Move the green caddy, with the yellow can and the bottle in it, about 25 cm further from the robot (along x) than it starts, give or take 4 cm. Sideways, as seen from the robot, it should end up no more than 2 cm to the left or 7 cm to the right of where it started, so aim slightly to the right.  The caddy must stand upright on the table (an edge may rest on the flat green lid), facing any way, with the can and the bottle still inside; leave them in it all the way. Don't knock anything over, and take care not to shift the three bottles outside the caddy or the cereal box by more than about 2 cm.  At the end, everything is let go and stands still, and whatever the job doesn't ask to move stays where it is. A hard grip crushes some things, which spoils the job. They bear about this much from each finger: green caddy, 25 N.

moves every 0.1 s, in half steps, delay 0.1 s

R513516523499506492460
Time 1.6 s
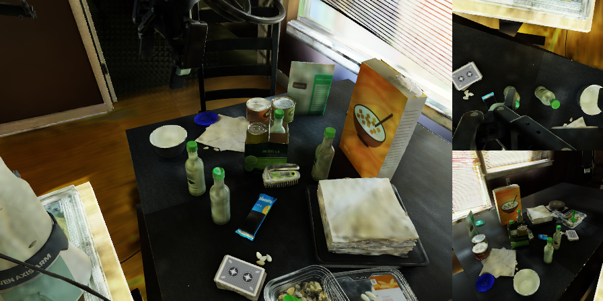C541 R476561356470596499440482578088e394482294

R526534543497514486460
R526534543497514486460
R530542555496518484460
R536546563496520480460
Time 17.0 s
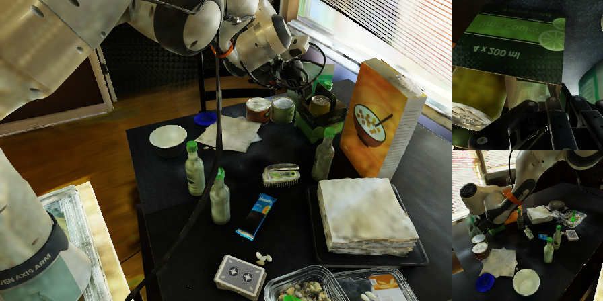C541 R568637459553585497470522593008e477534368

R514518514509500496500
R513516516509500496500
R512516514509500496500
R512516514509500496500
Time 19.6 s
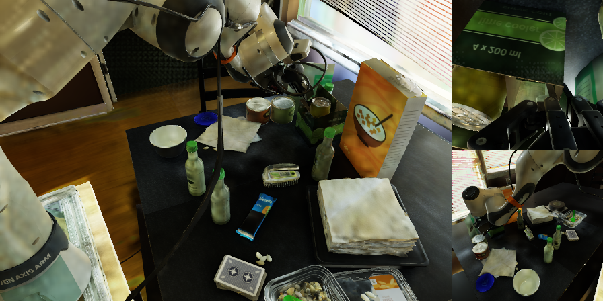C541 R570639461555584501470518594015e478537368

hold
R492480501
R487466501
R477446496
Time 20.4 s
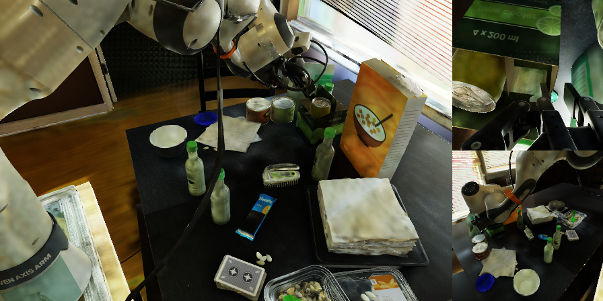C541 R570632463556583504470516594023e477532367

R431402457499502507500
R431416452499504507500
R433430451497504508500
R444454456496504506500
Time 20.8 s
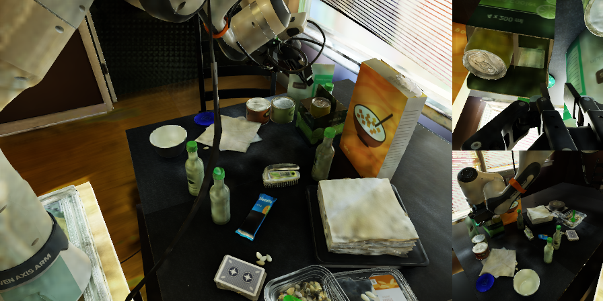C541 R565619462556582506469514594023e474521364

R453476463496504506500
R463490467496504506500
R469496471496502506500
R474496474496502506500
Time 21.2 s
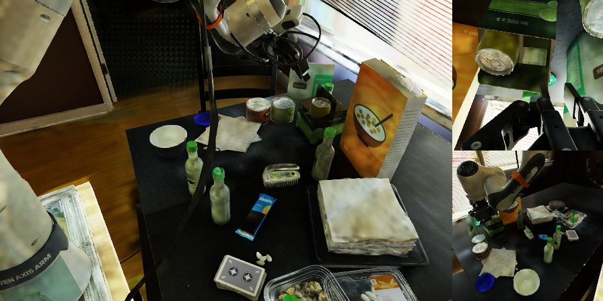C541 R562615460556583505470514594023e472515362

R476492477496502506500
R479490480498502505500
R481492486
R487496490
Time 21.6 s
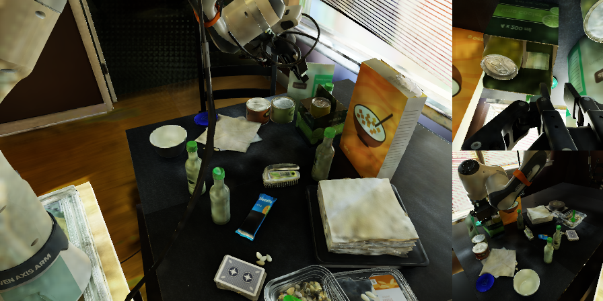C541 R560615458555583505470514594023e471513361

R493502494
R499504498
R503504501
R505502502
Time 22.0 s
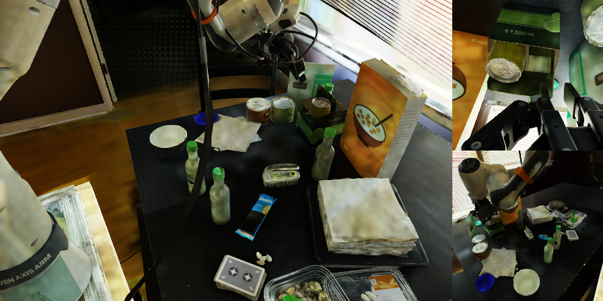C541 R558614456554584504470515594023e470512360

R506502504
R504502505
R504502505
R505502507
R504502505
R504502505
R504502505
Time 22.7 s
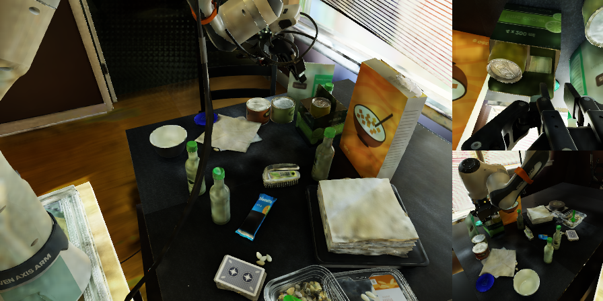C541 R558614456554584504470515594023e470512360

R504502505
R504502505
R502504506
R501504504
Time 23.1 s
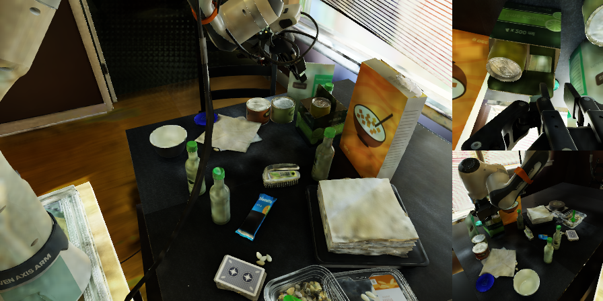C541 R559614456554584504470515594023e470512360

hold
hold
hold
hold
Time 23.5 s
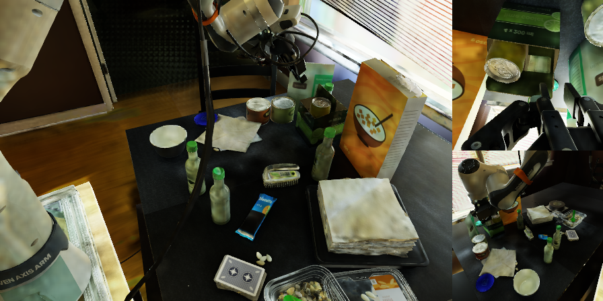C541 R559615457554584504470515594023e471513360

hold
hold
hold
hold
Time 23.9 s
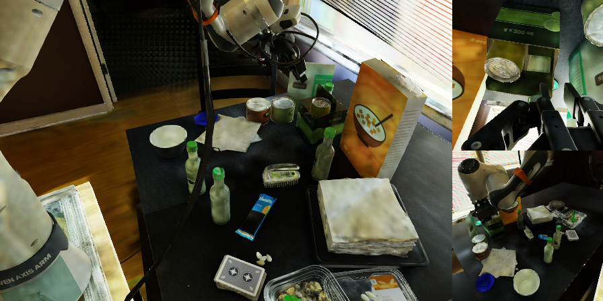C541 R559615457554584504470515594023e471513360

hold
hold
hold
hold
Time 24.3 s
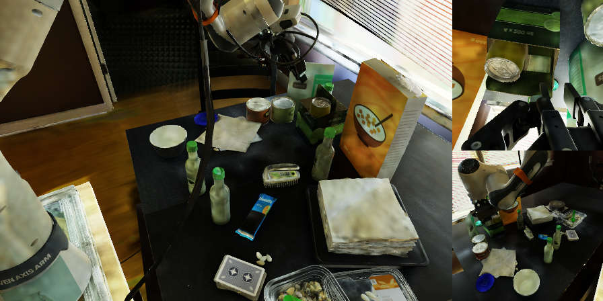C541 R559615457554584504470515594023e471513360

hold
hold
hold
hold
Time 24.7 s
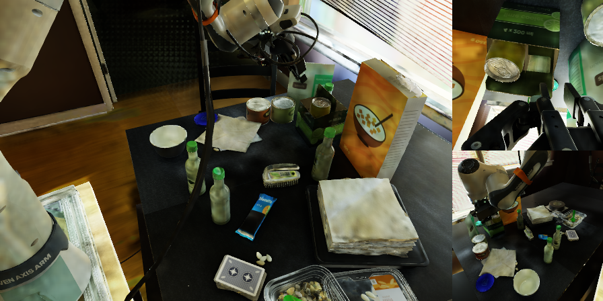C541 R559615457554584504470515594023e471513360

done
